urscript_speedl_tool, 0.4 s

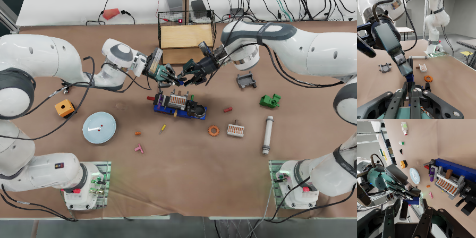R 5 796 465, -83 48 -29, 54 83 -16, 52. L -19 819 469, 86 44 -25, -27 -2 -96, 10. Camera 1055, -2 94 33, 100 2 0

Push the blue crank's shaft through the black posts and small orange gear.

speedl(in_tool([-0.001, -0.001, 0.000, 0.00, 0.00, 0.00]), a=5) # right
rq_move(223) # right
speedl(in_tool([0.000, -0.001, 0.000, 0.00, 0.00, 0.00]), a=5) # left
rq_move(255) # left
